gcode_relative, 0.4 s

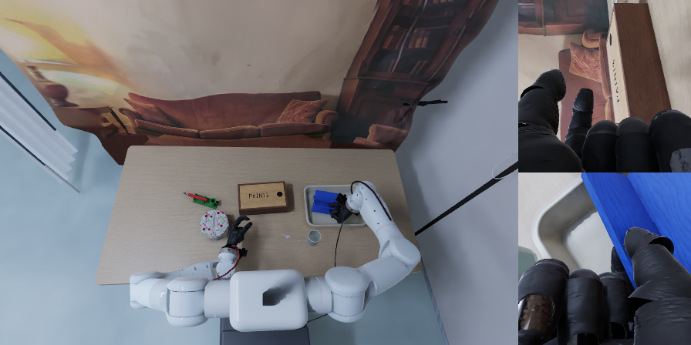R 453 -349 68, 74 27 -62, 67 -20 71, 6, tips 15 -139 183, 9 -156 184, -6 -135 119, 4 -134 105, 26 -135 103. L 364 55 153, 53 -73 42, 80 28 -52, 24, tips 17 135 190, 19 170 187, -2 143 106, 14 142 90, 39 133 86. Camera -103 27 1410, 50 -2 -87, -4 -100 0

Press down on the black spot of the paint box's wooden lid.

T1 G91 G1 X0.3 Y-0.5 Z1.1 A0.2 B0.2 C-0.1 S26.5
T1 M100 (thumb) -5.3 6.8 4.5
T1 M100 (index) -2.4 -8.0 5.7
T2 G91 G1 X0.0 Y0.0 Z0.0 A0.0 B0.0 C0.0 S26.9
